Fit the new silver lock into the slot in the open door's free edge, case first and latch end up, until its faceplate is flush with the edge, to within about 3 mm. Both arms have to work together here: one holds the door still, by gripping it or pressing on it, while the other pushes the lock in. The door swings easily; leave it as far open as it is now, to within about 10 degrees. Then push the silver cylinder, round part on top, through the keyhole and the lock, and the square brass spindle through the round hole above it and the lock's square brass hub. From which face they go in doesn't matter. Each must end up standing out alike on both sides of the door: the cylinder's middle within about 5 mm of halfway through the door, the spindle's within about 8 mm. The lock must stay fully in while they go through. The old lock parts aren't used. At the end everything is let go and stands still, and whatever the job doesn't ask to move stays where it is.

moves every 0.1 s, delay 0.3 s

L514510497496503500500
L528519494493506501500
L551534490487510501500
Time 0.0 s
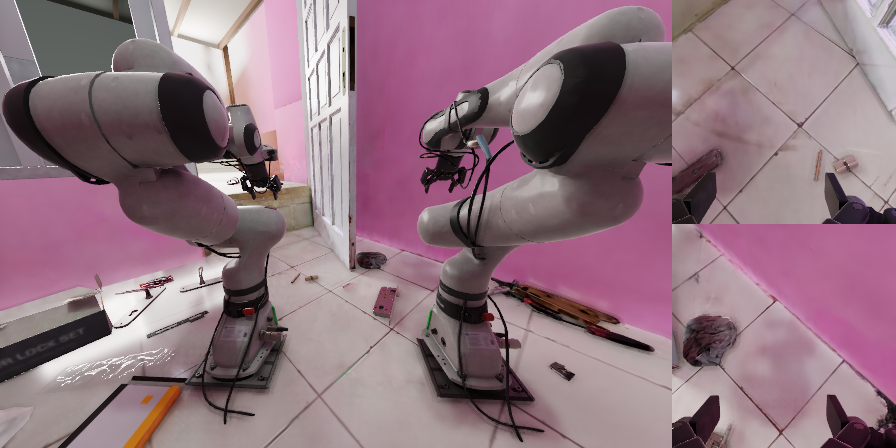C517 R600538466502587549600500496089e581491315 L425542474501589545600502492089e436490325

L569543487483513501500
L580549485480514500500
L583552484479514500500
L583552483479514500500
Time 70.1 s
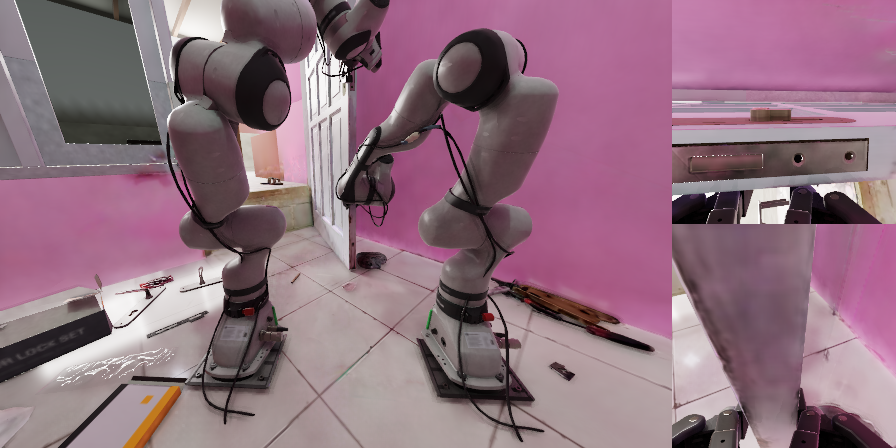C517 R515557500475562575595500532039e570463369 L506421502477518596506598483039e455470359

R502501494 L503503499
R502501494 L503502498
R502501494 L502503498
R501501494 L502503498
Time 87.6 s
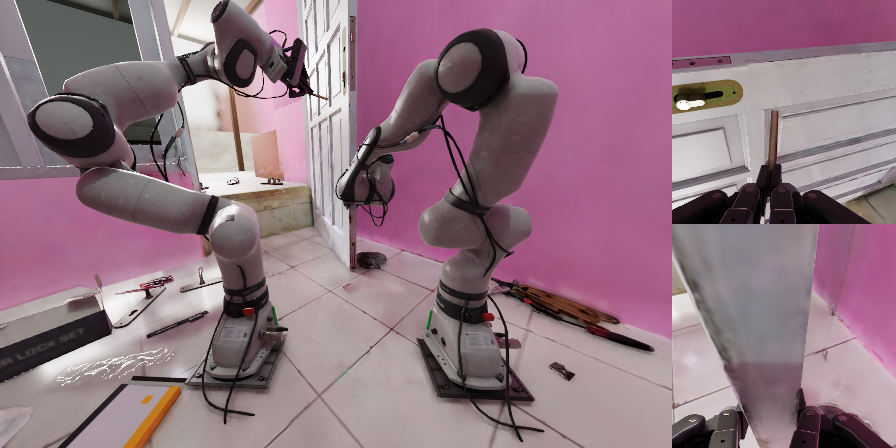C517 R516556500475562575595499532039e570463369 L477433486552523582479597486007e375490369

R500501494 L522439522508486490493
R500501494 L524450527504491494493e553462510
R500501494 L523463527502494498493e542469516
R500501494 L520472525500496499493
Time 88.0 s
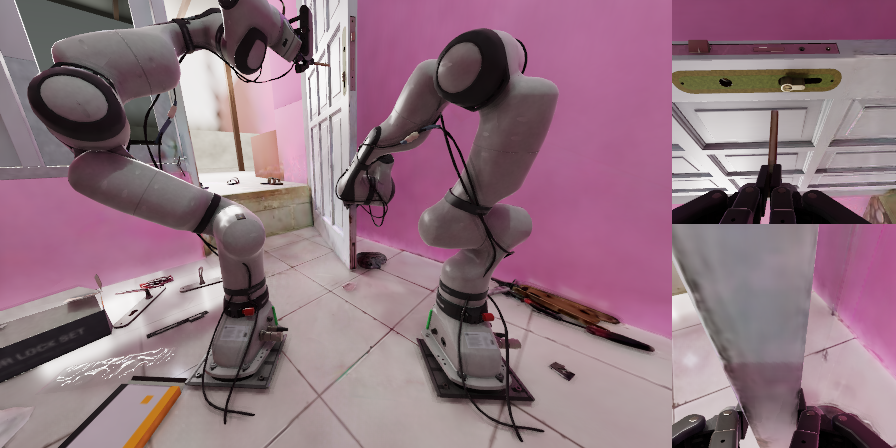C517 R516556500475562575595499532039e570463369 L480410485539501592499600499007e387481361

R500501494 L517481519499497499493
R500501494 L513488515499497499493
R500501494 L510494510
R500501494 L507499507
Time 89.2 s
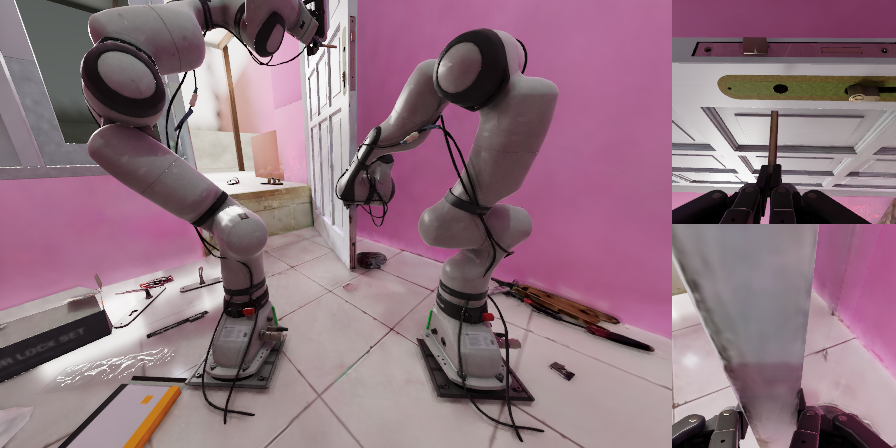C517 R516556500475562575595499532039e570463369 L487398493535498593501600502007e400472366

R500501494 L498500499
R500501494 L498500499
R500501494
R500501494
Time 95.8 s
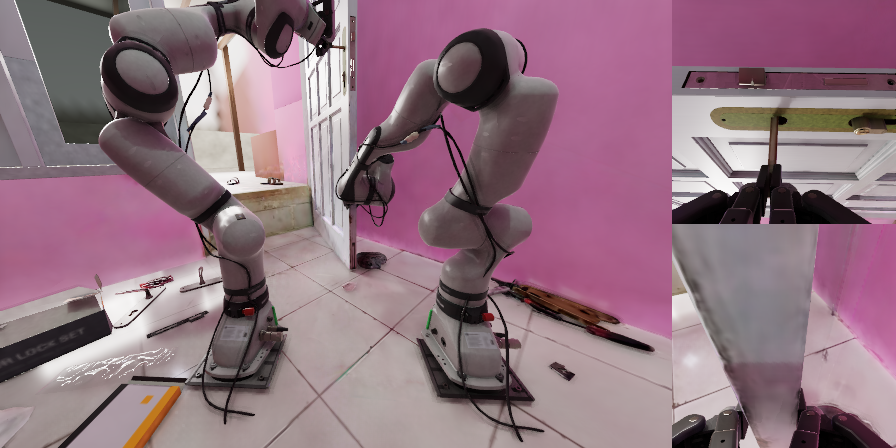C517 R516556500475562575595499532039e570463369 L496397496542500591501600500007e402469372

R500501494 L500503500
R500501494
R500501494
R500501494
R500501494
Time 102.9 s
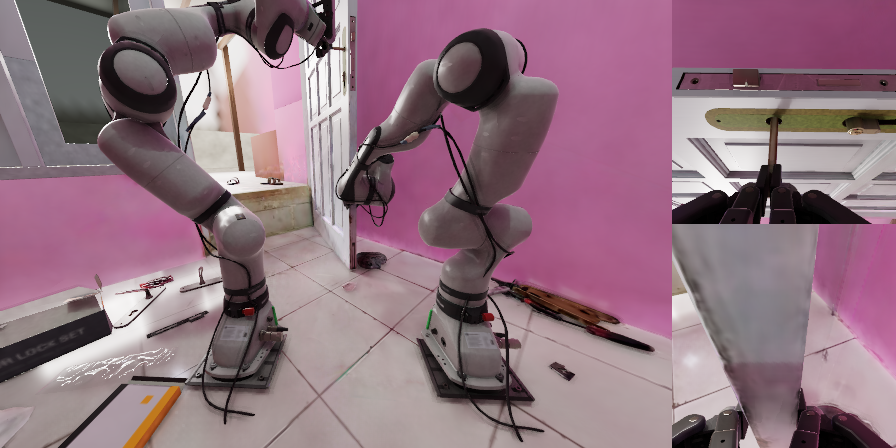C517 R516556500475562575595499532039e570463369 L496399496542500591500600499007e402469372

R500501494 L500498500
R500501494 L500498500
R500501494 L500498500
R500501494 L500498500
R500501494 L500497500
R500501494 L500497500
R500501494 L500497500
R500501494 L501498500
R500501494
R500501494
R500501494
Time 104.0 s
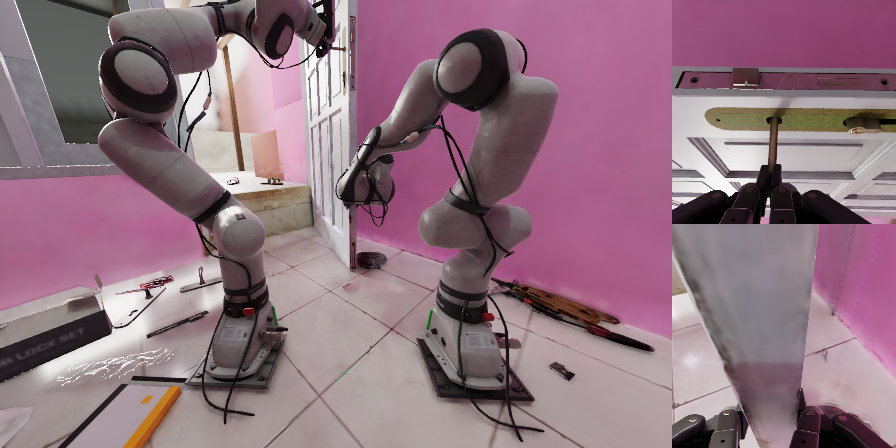C517 R516556500475562575595499532039e570463369 L496398496542500591500600500007e402469372

R500501494
R500501494
R500501494
R500501494
R500501494
R500501494 L501499500
R500501494 L502499500
R500501494 L503500500
R500501494 L504500500
R500501494 L504500500
R500501494 L504500500
R500501494 L503499500
R500501494 L503499500
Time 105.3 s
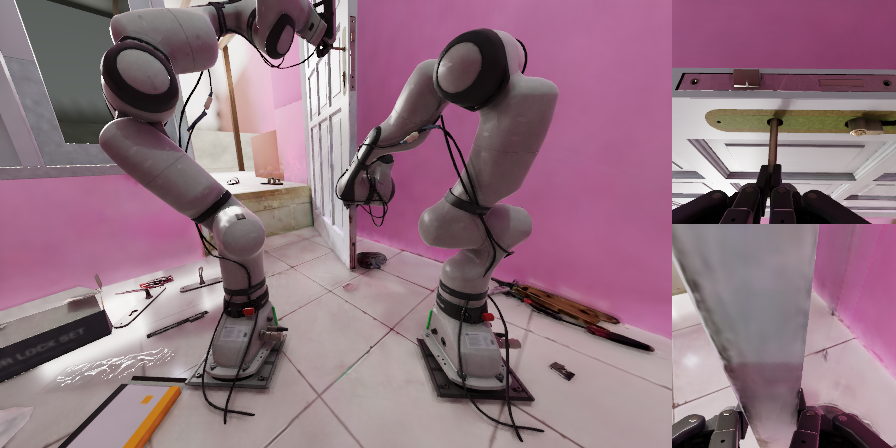C517 R516556500475562575595499532039e570463369 L496398497542500591500600500007e402469372

R500501494 L503500500
R500501494 L502500499
R500501494 L502500499
R500501494 L502500499
R500501494 L502500499
R500501494 L502500499
R500501494 L499500499
R500501494 L496500498
R500501494 L496500498
R500501494 L493500498
R500501494 L490500498
R500501494 L489500497
R500501494 L491501498
R500501494 L492501498
R500501494 L493501499
R500501494 L495501499
R500501494 L495501499
R500501494 L495501499
R500501494 L495501499
R500501494 L495501499
R500501494 L495501499
R500501494 L495501499
R500501494 L495502499
R500501494 L497503499
R500501494 L500504500
R500501494 L502505500
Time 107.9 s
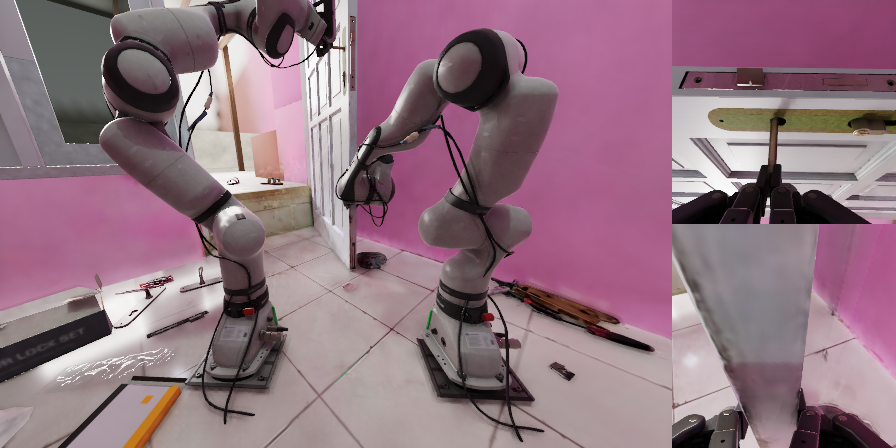C517 R516556500475562575595499532039e570463369 L495397496542500591501600500007e402469372

R500501494 L502504500
R500501494 L501503500
R500501494
R500501494
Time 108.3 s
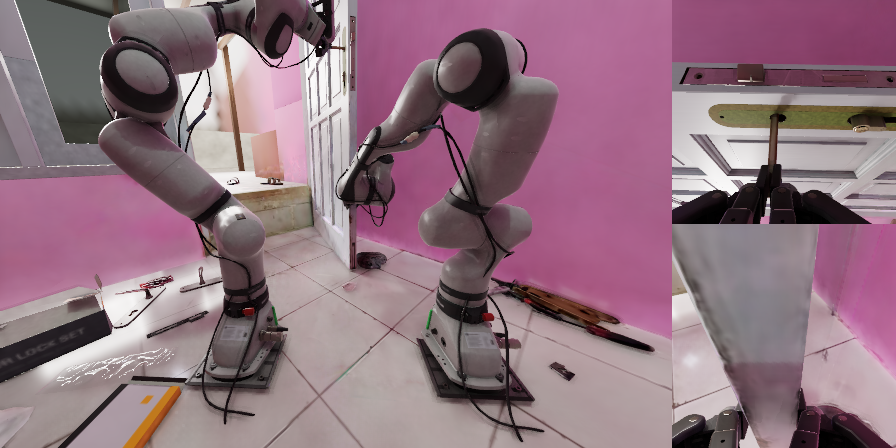C517 R516556500475562575595499532039e570463369 L495398497542500591501600500007e402469372

R500501494
R500501494 L501500499
R500501494 L502500500
R500501494 L502500500
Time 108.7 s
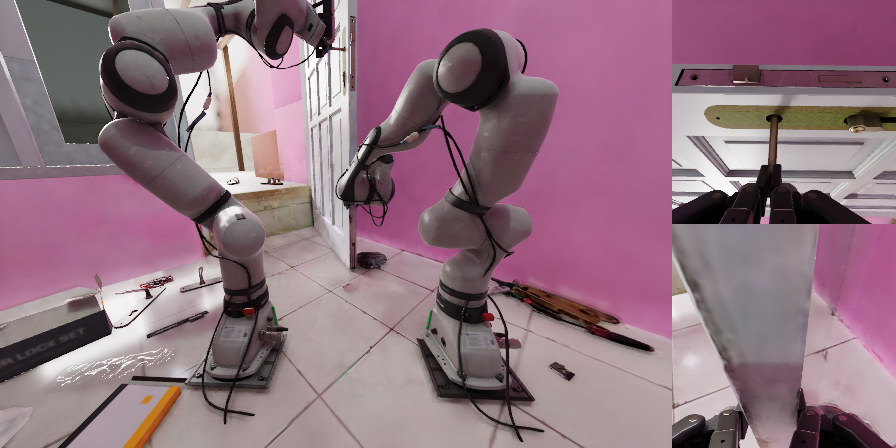C517 R516556500475562575595499532039e570463369 L495398497542500591500600500007e402469372

R500501494
R500501494
R500501494
R500501494
R500501494
R500501494
R500501494
R500501494
R500501494
R500501494
R500501494 L501499501
R500501494
R500501494
R500501494
R500501494
R500501494
R500501494
R500501494
R500501494
R500501494
R500501494
R500501494 L501498501
R500501494 L502499501
R500501494 L503499501
R500501494 L503500501
R500501494 L503500501
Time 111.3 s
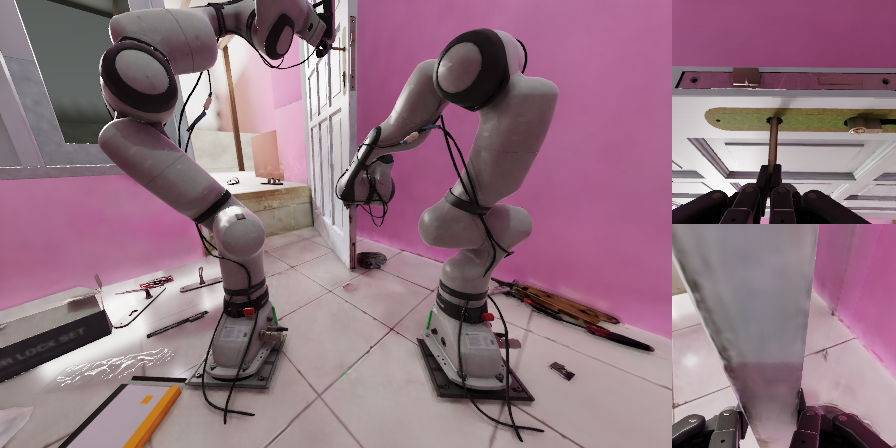C517 R516556500475562575595499532039e570463369 L496398497542500591500600500007e402469372

R500501494 L503500501
R500501494 L503500500
R500501494 L502500500
R500501494
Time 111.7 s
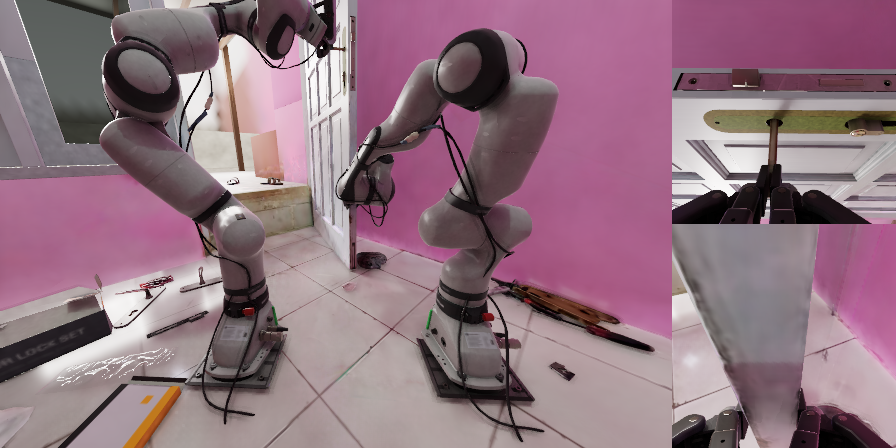C517 R516556500475562575595499532039e570463369 L497398497542500591500600500007e403469373

R500501494
R500501494
R500501494
R500501494
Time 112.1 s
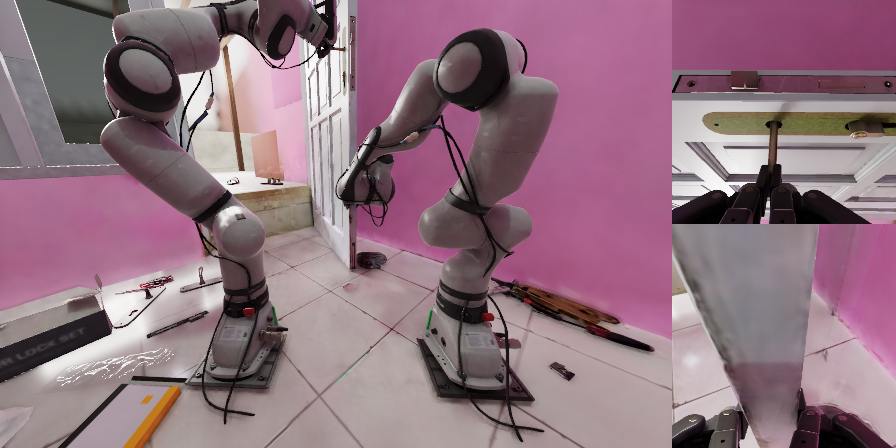C517 R516556500475562575595499532039e570463369 L497398497542500591500600500007e403469373

R500501494
R500501494 L502500500
R500501494 L505500500
R500501494 L508500502
R500501494 L511500503
R500501494 L512500503
R500501494 L513499503
R500501494 L513499504
R500501494 L511499504
R500501494 L511499504
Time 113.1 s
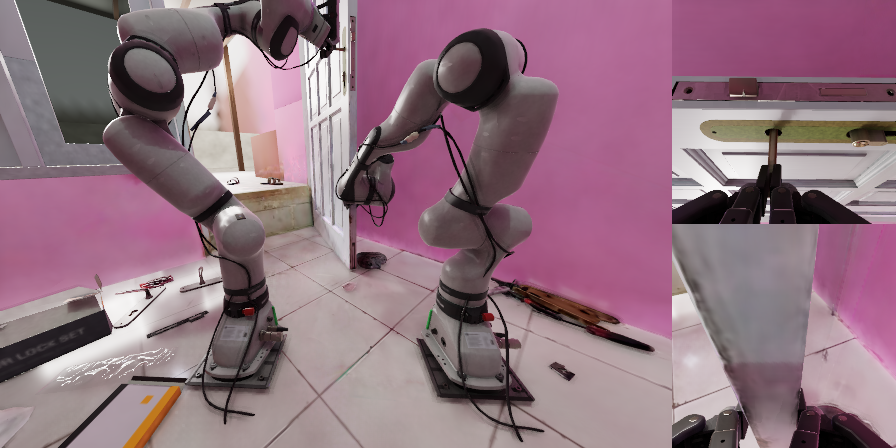C517 R516556500475562575595499532039e570463369 L500398498543500590500600499007e405468374

R500501494 L510499504
R500501494 L510499504
R500501494 L506499504
R500501494 L506499504
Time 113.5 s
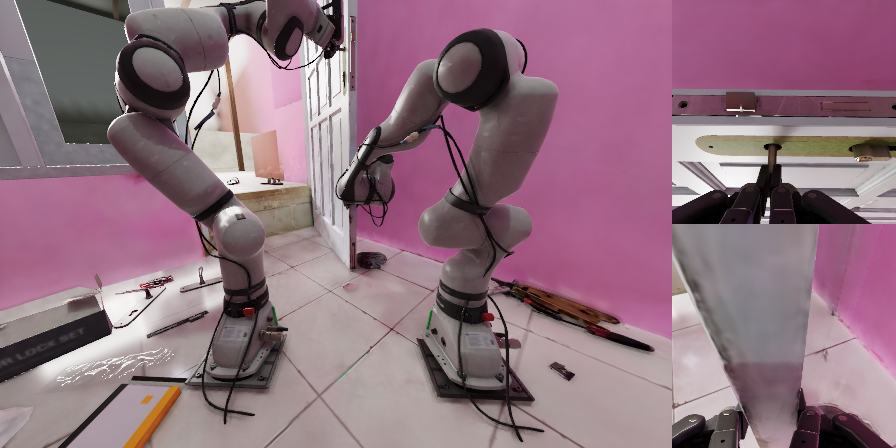C517 R516556500475562575595499532039e570463369 L504398499543501590500600499007e407467375

R500501494 L506499504
R500501494 L504499503
R500501494 L503499503
R500501494 L503499503
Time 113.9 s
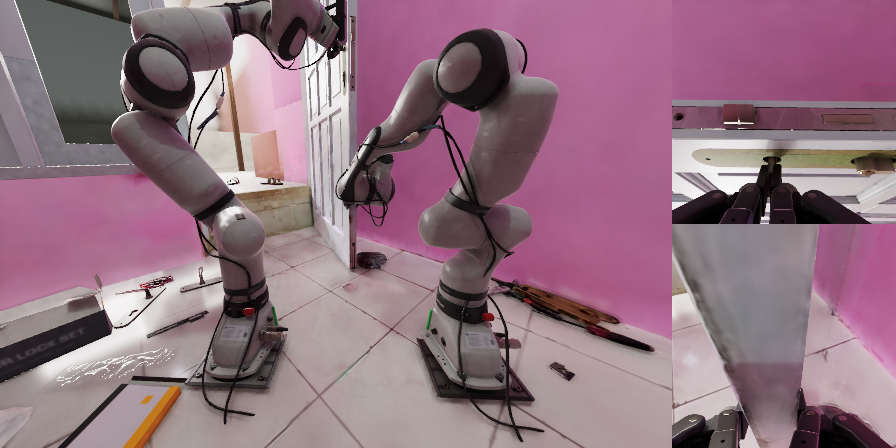C517 R516556500475562575595499532039e570463369 L506398500543501590500600499007e409466376

R500501494 L501499503
R500501494 L500499503
R500501494 L499499502
R500501494 L498499502
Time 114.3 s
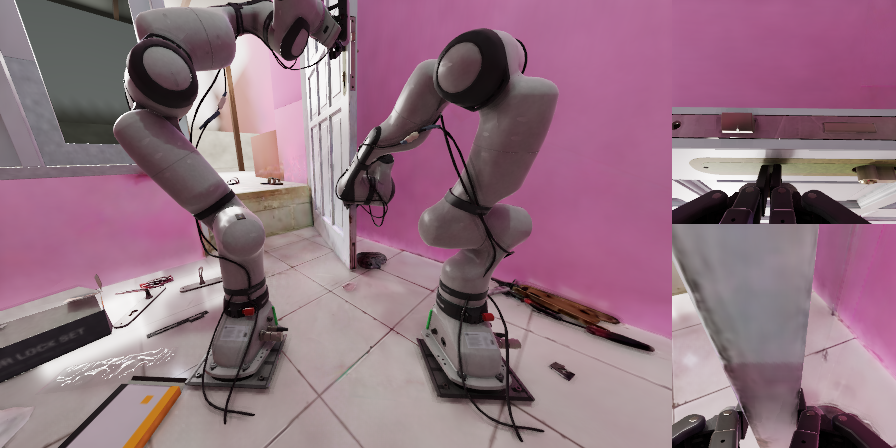C517 R516556500475562575595499532039e570463369 L508398500544501590500600499007e410466377

R500501494 L498499502
R500501494 L498499502
R500501494 L498499502
R500501494 L498499502
R500501494 L498499505
R500501494 L497500507
R500501494 L497500507
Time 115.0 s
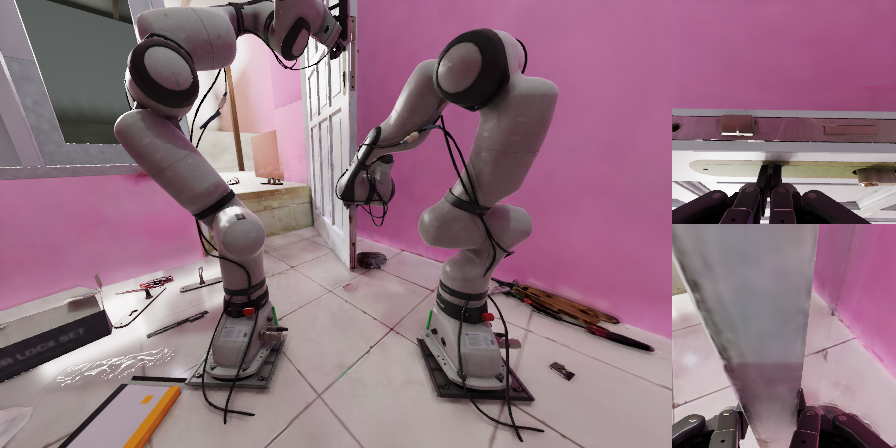C517 R516556500475562575595499532039e570463369 L508398500543501590500600499007e410466377

R500501494 L497500507
R500501494 L497500506
R500501494 L497500506
R500501494 L498501505
R500501494 L499501503
R500501494 L498501503
R500501494 L498501503
R500501494 L498501503
R500501494 L498501503
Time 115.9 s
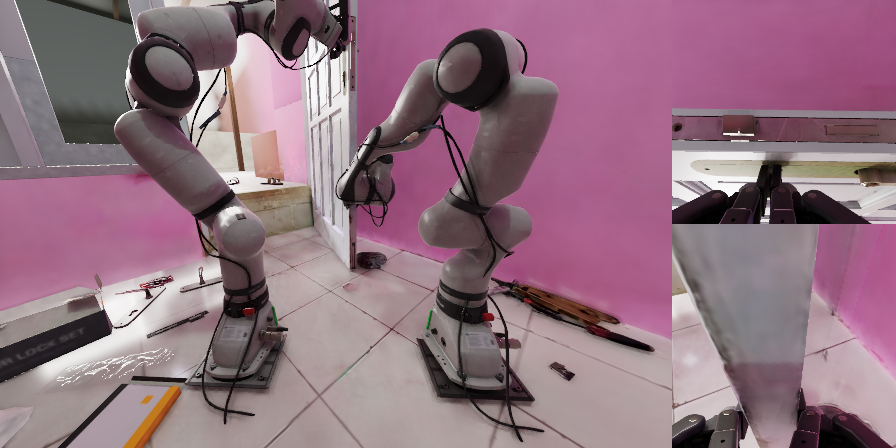C517 R516556500475562575595499532039e570463369 L508398500543500590500600499007e410466377

R500501494 L498501503
R500501494 L498501503
R500501494 L498501503
R500501494 L498501503
R500501494500500500531 L498501503500499500529
R500501494500500500531 L499501503500499500529
R500501494500500500531 L499501503500499500528
R501500495500500501524 L501500499500500500519
R502498498500500501515 L502499496500501500511
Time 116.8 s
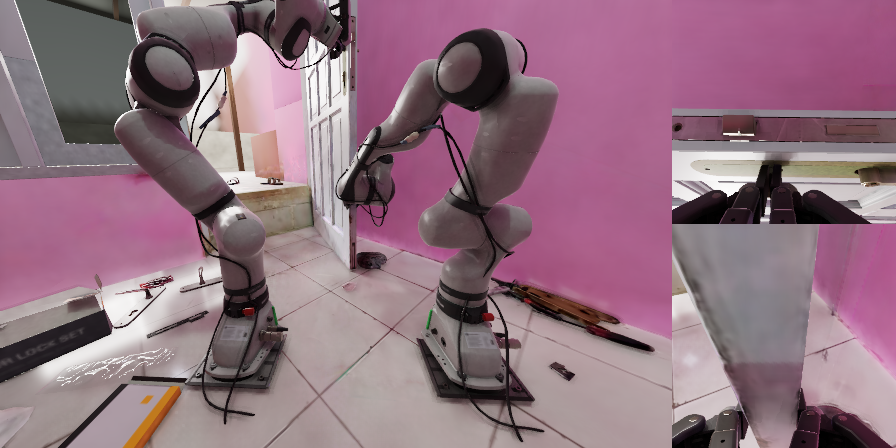C517 R516557500475562575595499533046e570463368 L507398501542500591500600500016e411465377

R502497501500501501506 L501499495
R502498502 L501499495
R501499502 L501501495
R500500502 L501501496
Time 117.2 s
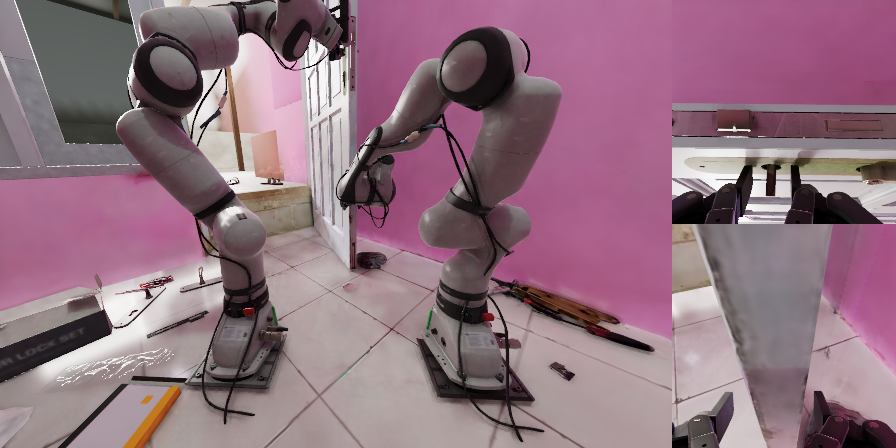C517 R516557498474562574594499533070e571463368 L507398502541500591500600500036e412465377

R500501502 L500502496
L500502497
L500503498
R498501501 L500503499
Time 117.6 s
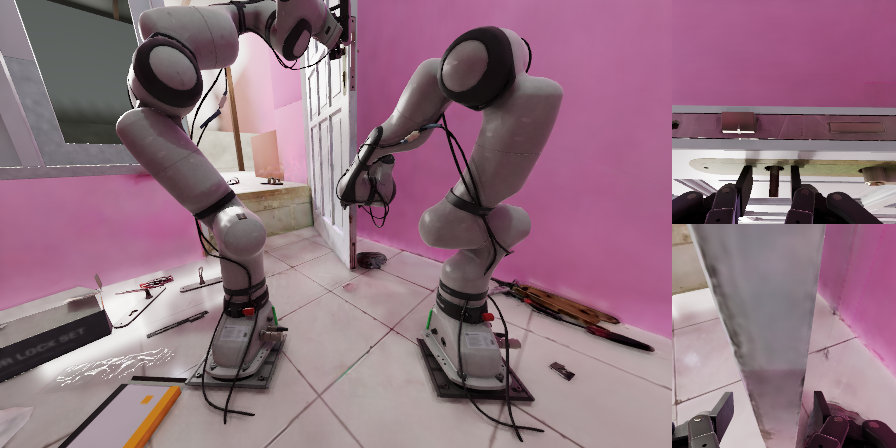C517 R516557498475561575594499533070e571463367 L508398502541500591500600500036e411465377

R503500484 L488504490
R508500467 L477504480
R514500451 L466504471
R519499440 L459505466
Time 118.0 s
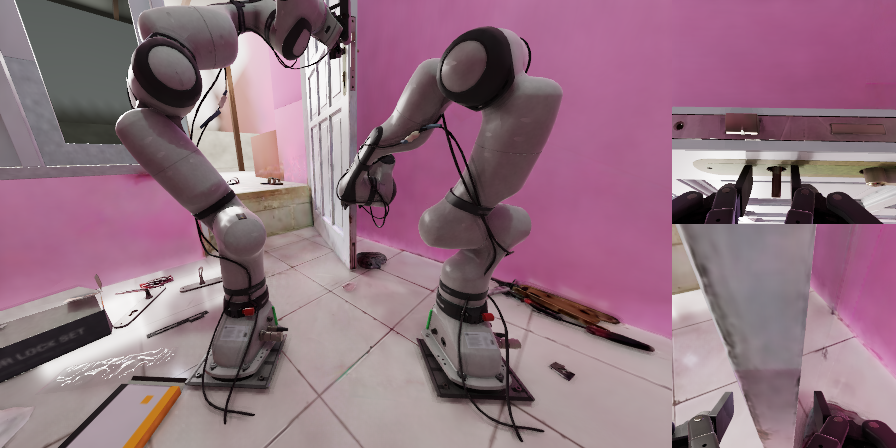C517 R516557498475561575595499532070e571464365 L508397501542499591501600500036e410466376

R517498452 L469507473
R513497468 L481510482499501503500
R509497483 L494511491499501503500
R506500491 L501511498499501504500
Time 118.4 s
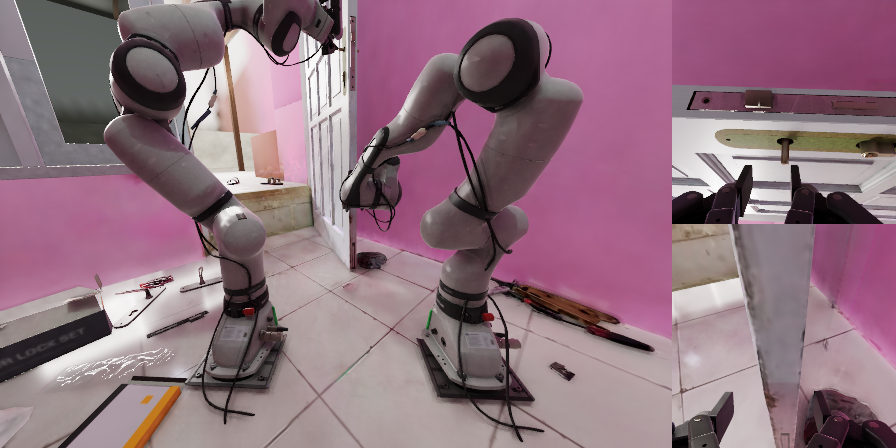C517 R519557486475561575595499532070e574465356 L498395493542498591503600501036e404468372

R503502495 L504509500499501504500
R501503495 L503506501499500503500
R500503496 L501504501
R499501497
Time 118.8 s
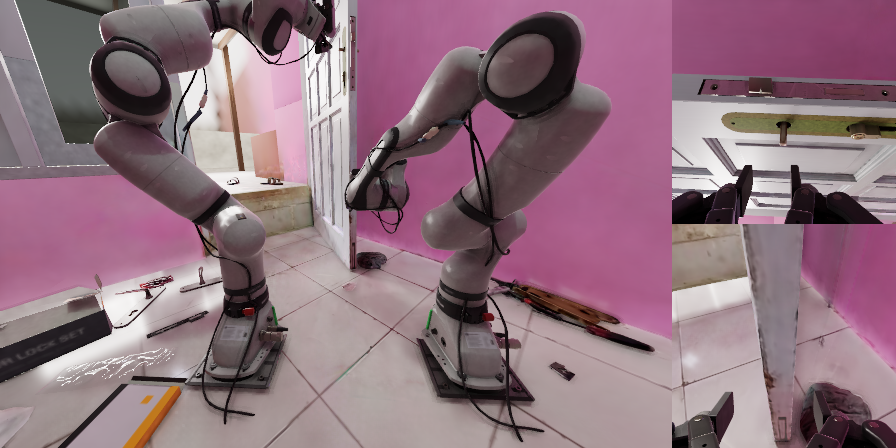C517 R521556483475561576595499532070e577468348 L496397491543499591502600500036e401470370

R499500498
hold
hold
hold
